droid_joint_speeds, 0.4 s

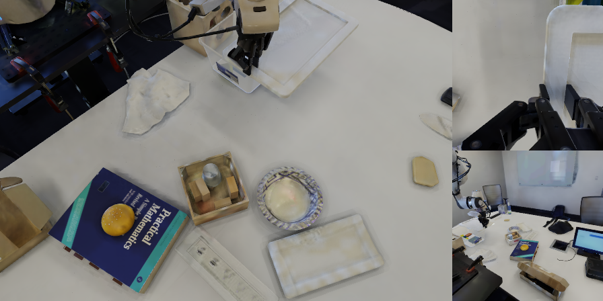R joints 19 37 5 -117 -6 155 27, 538 253 156, 1 2 -100, 0 100 2, 24. Camera 825 -151 684, -30 33 -89, 74 67 0

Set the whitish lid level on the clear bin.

[0.22, -0.08, -0.03, -0.33, -0.03, 0.25, 0.23, 1.00]
